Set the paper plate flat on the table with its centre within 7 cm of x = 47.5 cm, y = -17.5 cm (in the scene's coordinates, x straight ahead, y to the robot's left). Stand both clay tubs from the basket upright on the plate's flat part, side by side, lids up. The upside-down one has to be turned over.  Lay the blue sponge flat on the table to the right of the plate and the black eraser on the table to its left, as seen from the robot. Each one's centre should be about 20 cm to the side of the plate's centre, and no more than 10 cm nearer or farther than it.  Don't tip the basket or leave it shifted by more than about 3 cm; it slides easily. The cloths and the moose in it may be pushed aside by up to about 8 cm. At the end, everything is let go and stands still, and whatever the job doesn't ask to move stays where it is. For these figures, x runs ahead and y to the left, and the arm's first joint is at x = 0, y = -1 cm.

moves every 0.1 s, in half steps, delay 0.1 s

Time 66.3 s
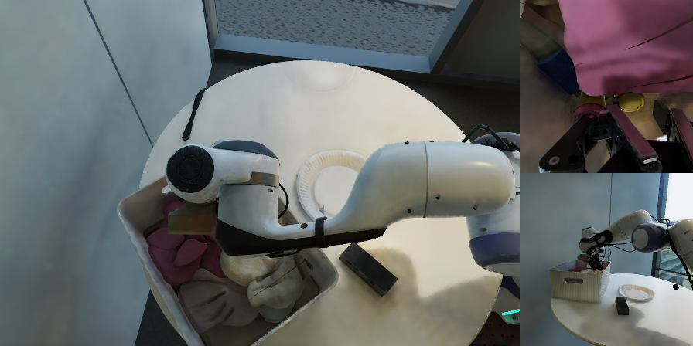C563 R471699342494593536400493501045e595630302

R506544500
R506544500
R506544500
R506544500
R506544500
R506544500
R506544500
R506544500
R506544500
R506544500
R506544500
R506544500
R506544500
R500500500
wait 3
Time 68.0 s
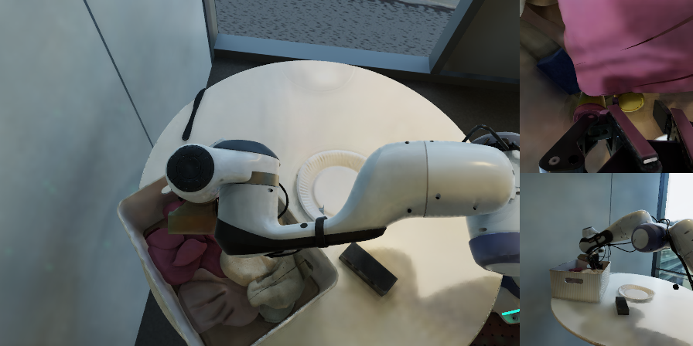C563 R471699342494593535400493501045e595630302

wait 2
R508498502503500499500
R516494503503500497500
R516494503
R516494503
R516494503
R516494503
R514494502
R512494502
R511496499
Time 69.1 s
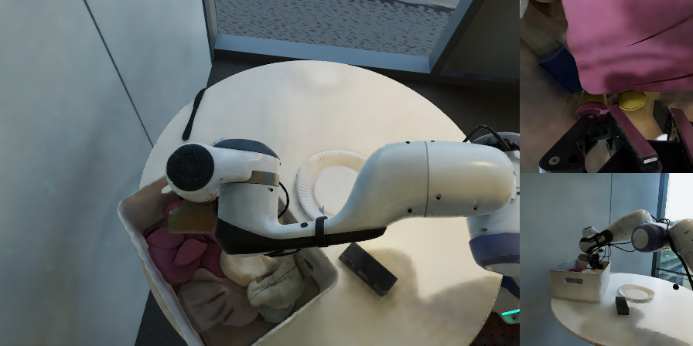C563 R472698342494593536400494501045e595629302

R507496498
R504496499
hold
hold
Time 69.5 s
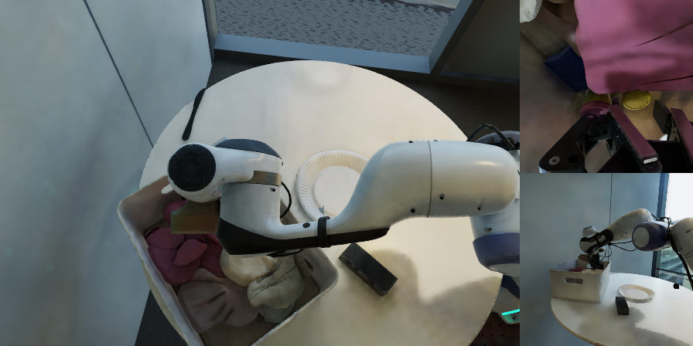C563 R473698342495593536400494501045e596628302

hold
R496500501
R496500501
R496500501
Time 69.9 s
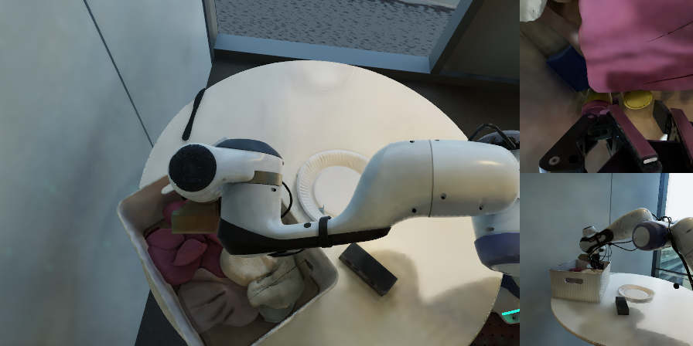C563 R474698342495593536400495501045e596628302

R496500501
R496500501
R496500501
R494506500
R491510501
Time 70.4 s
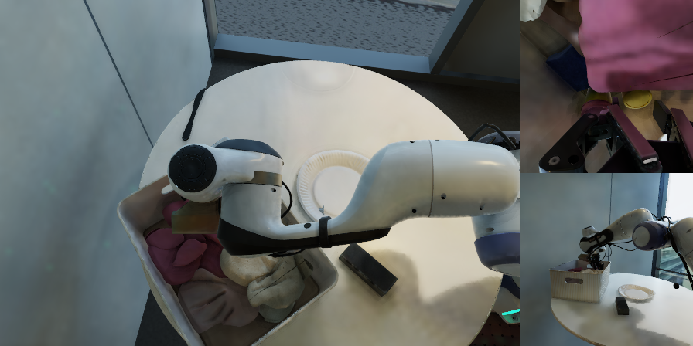C563 R474698342495593536400495501045e596628302

R491516501
R491524501
R491530501
R491536501
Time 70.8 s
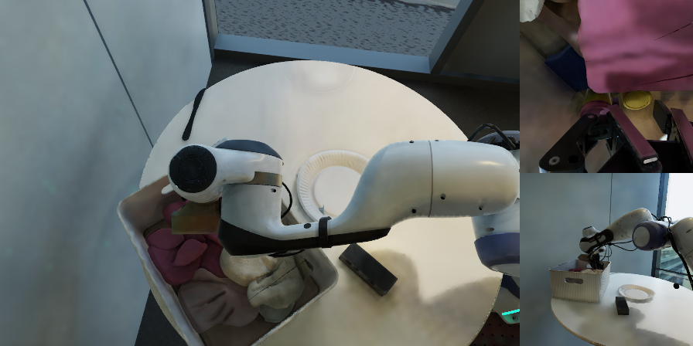C563 R473698342495593536400494500045e596628302

R493542502
R493546502
R494542500
R496538501
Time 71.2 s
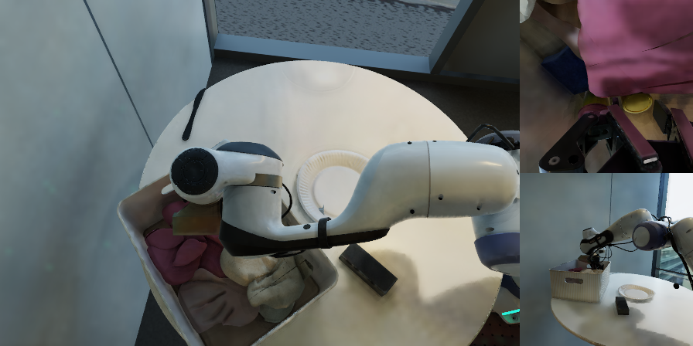C563 R473701342494593537400494500045e596628302

R492528499
R492516499
R492512499
R492510499
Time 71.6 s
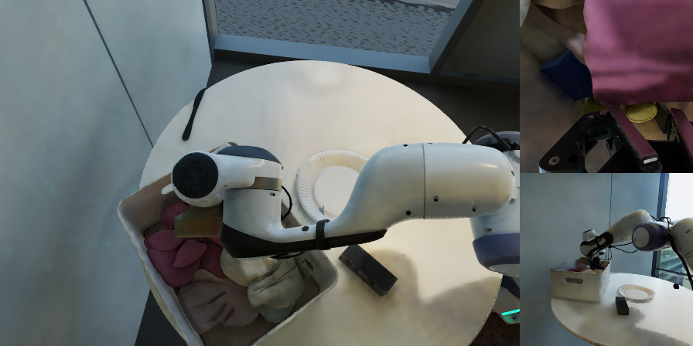C563 R474703342495593537400495500045e596628302

R492510499
R492510499
R492508499
R494506500
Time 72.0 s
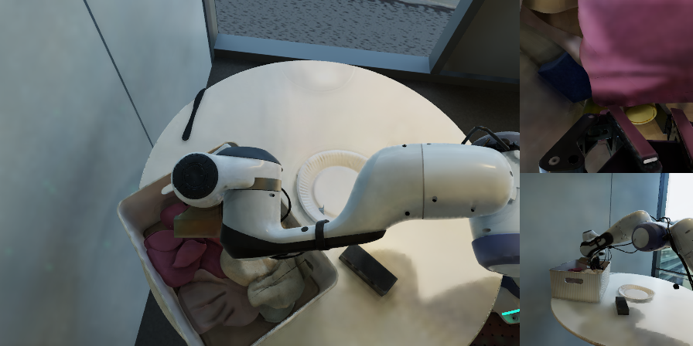C563 R473704342495593537400494501045e595629302

R494504500
R496502501
R496502501
hold
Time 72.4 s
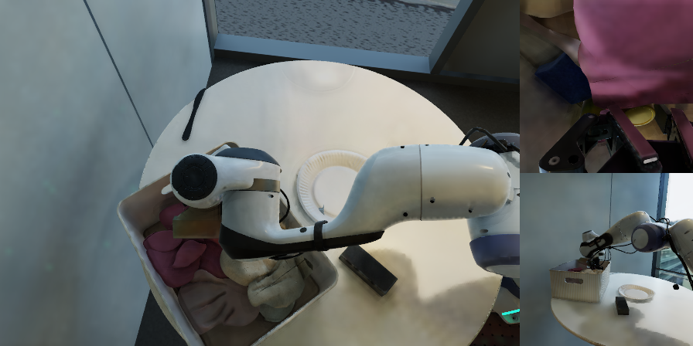C563 R472705342495593537400494501045e595629302

hold
hold
hold
hold
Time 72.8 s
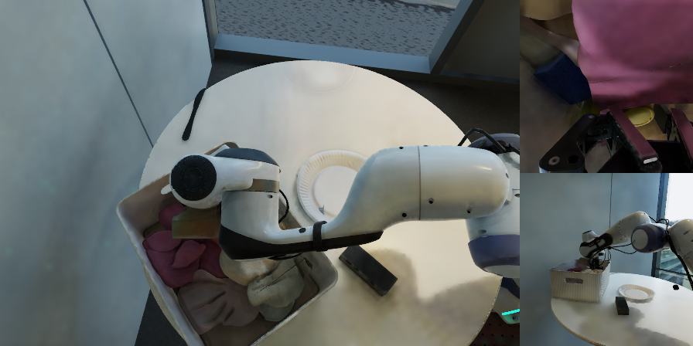C563 R472705342494593537400494501045e595630302

hold
R504500501501500498460
R504500501501500498460
R504500499501500498460
R504500499499500497463
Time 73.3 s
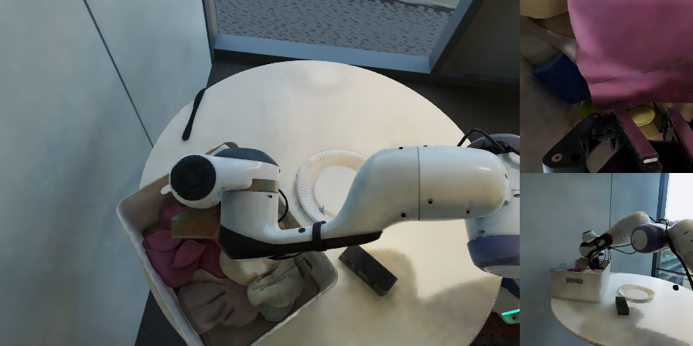C563 R472705343494593537400493501038e594630302

R504500499499500497463
R505500497499500497463
R505500497
R505500497
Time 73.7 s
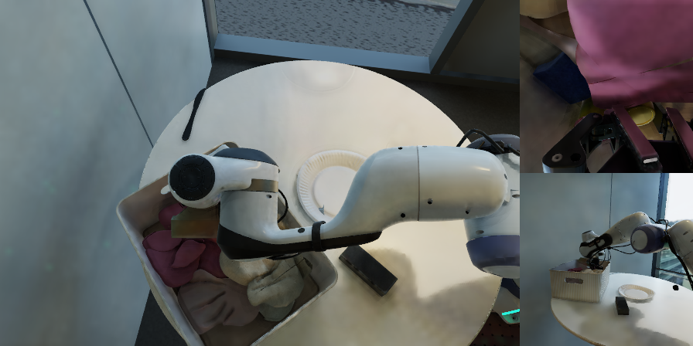C563 R472705343495593537400494501038e594630302

R503500499
R503500499
R504482499
R506464502
R507444504
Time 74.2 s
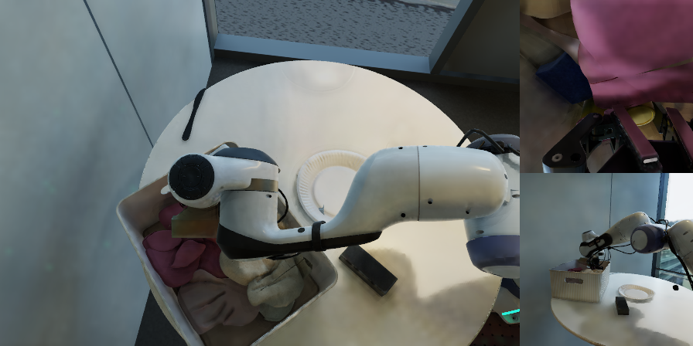C563 R473704342496593537400495502038e594630302

R504428508
R504408508
R504394508
R505384504
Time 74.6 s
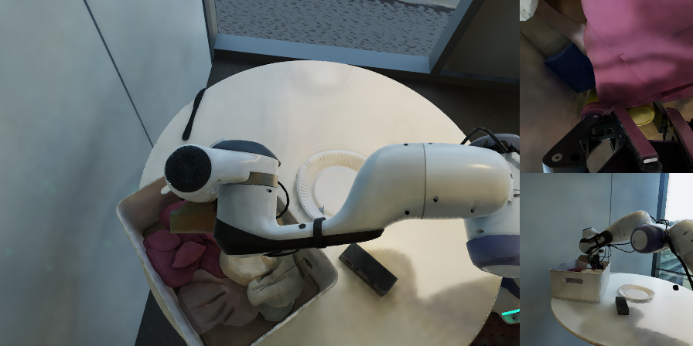C563 R473698343497593536400496502038e594630302

R504378501
R502364486503498511490
R500350473503498518490
R504344461504498520490
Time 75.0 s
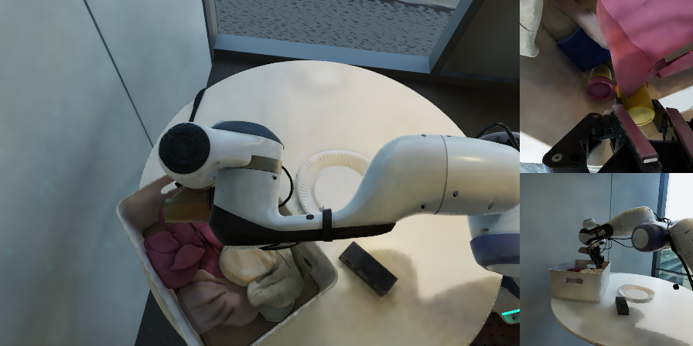C563 R473684343495593536400494501038e596628302

R508342454506500521490
R512366462505500516490
R511392472506502514490
R510430488505504510490
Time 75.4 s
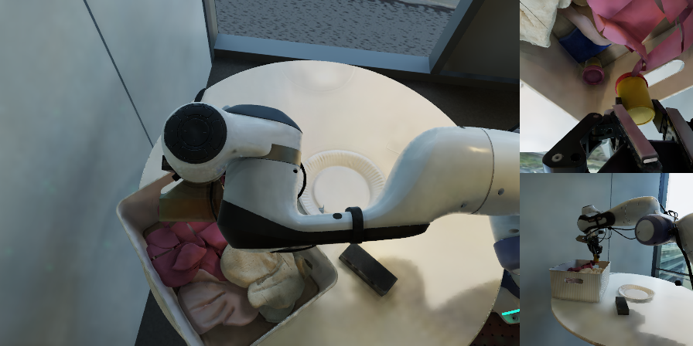C563 R473665336487592536401486499038e600623299

R508458501506506508490
R506472508504506506490
R506476508504506506490
R506478508504504506490
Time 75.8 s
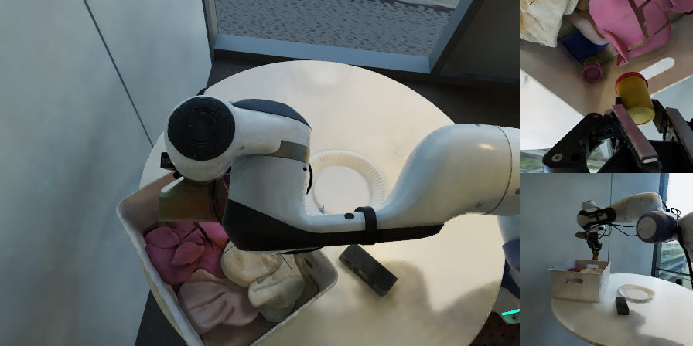C563 R473660334485592536401485499038e601621299

R504478506504504506490
R504478506504504506490
R503482503505502504490
R504488501
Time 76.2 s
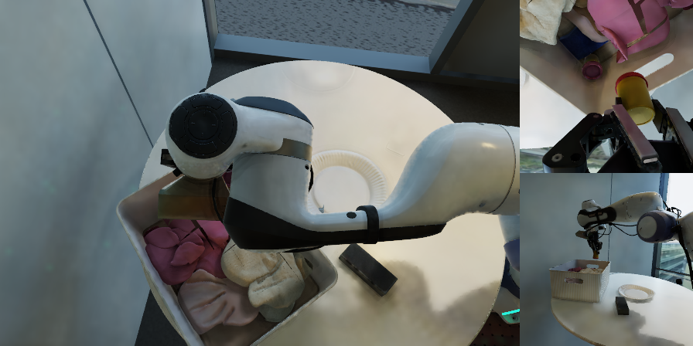C563 R474659335485591538401483501038e602620299

hold
hold
R499504502
R497504501
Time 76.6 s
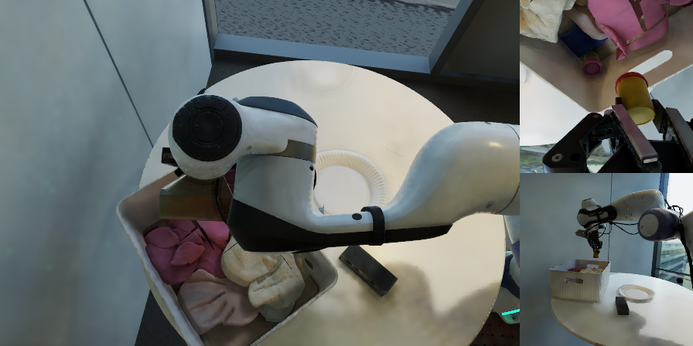C563 R474657335484591539402482500037e603619298

hold
hold
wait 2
R515498518489502503490
R533496534480504504490
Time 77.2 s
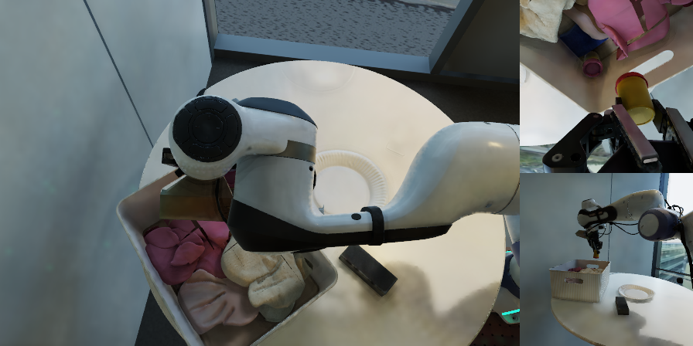C563 R474658335484591539402482500037e603618299

R571494567458506507490
R603492592440508510490
R629490609427508512490
R643486611422506515490
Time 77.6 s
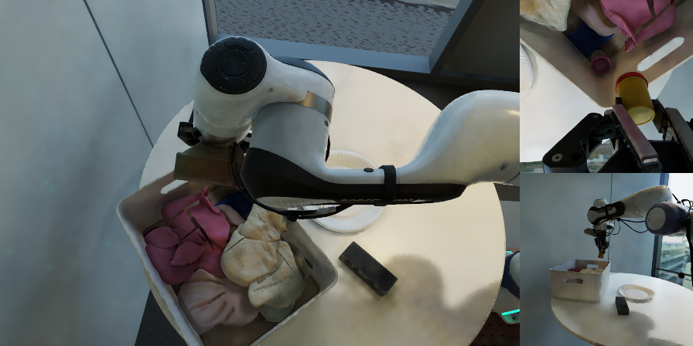C563 R482657346483596524402480509037e610613304

R642502602419506516490
R635520591417506517490
R624554578417506517490
R611580573417506517490
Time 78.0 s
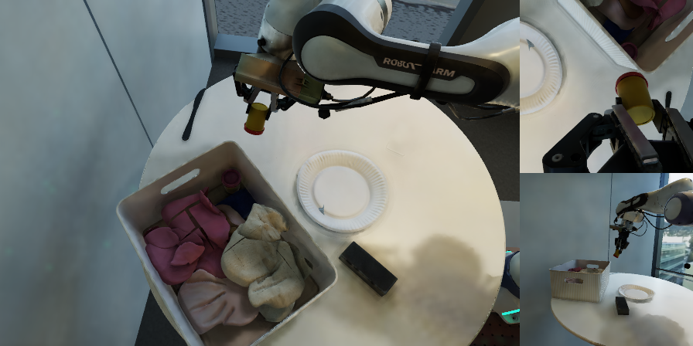C563 R503658367476596487405479525037e623606316

R598600567419506518490
R586610567421506519490
R576614571422508519490
R570614575424508520490
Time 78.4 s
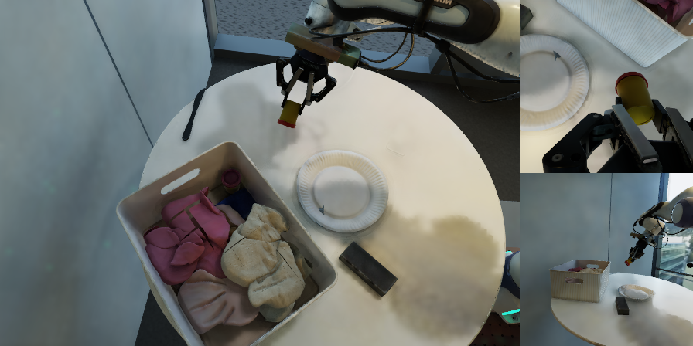C563 R522673379468581452409486538037e627607327

R567612580424508522490
R565608584424508522490
R552594580433506520490
R538582573441506521490
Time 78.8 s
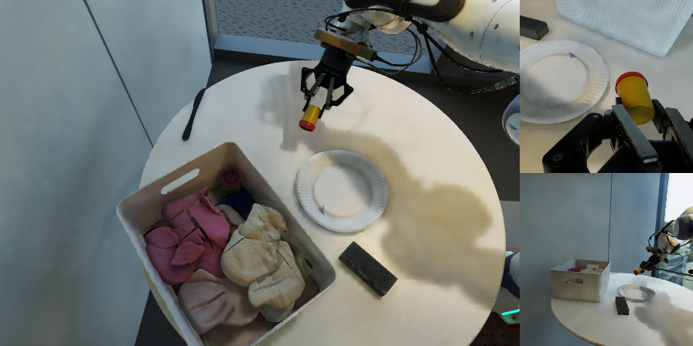C563 R537692390459556428413498548037e626618343

R513566552463502518490
R495554534479498514490
R483540520490494512490
R477532512496494511490
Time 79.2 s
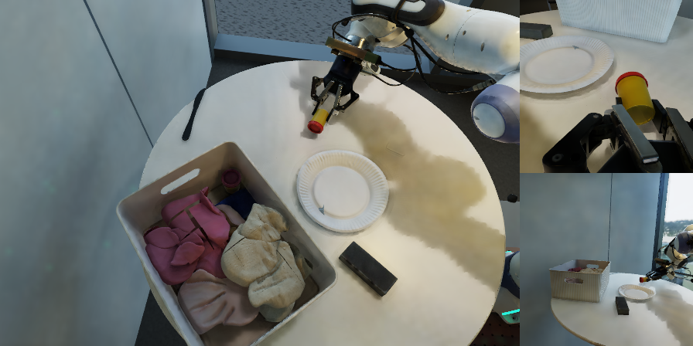C563 R543707397454540421415504552037e625632355

R478514510496496511490
R484502512496496511490
R486494512499498510490
R487494513499498510490
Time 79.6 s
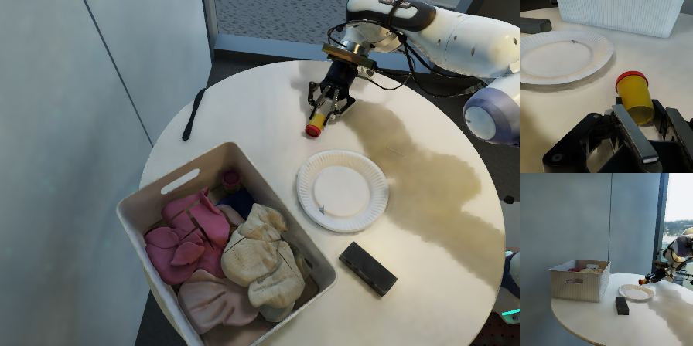C563 R542710397455539420414504551037e624636357

R488494511497498510490
R488494511497498510490
R488494511497498510490
R493494508498500508490
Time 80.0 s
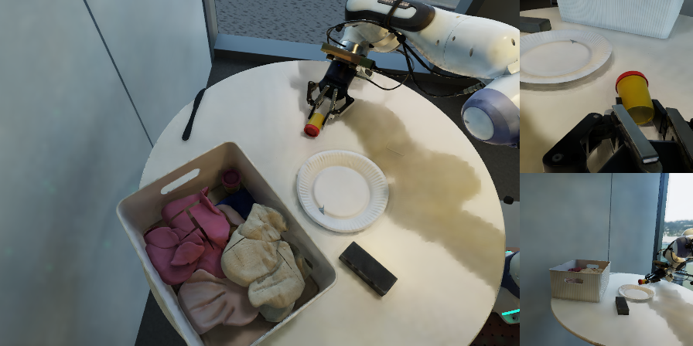C563 R541711397455538420413503550037e624637357

R498492508
R501492504
R500492500
R499494497
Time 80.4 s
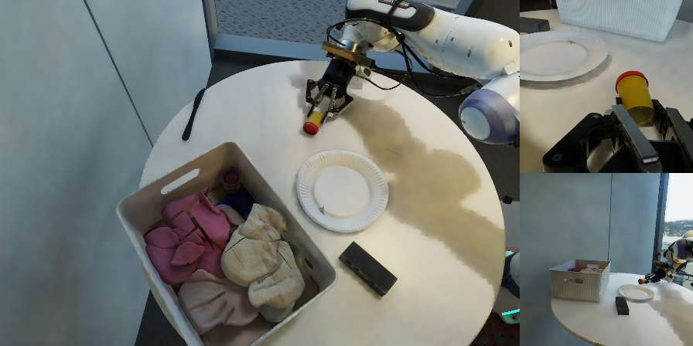C563 R540710399453536419413500550037e624639359

R499498496
R499500496
hold
hold
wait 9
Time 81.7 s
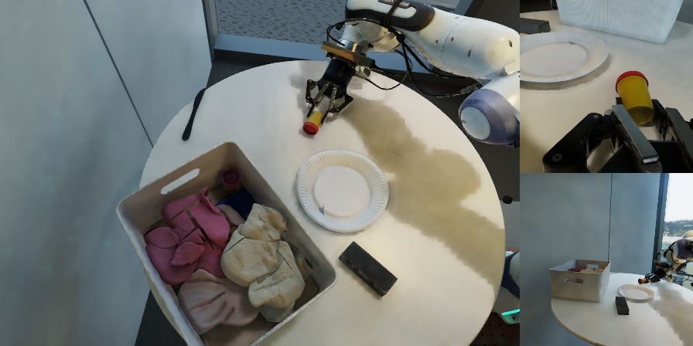C563 R540710398454536419413500550037e624639359

hold
hold
hold
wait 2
R499502502501500498529
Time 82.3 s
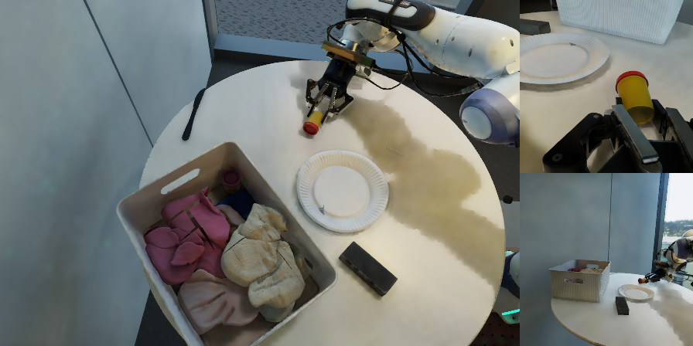C563 R540709398453536419413500550037e624638359

R499502502501500498529
R499502502501500498529
R501502503500500500520
R501502503500500500511
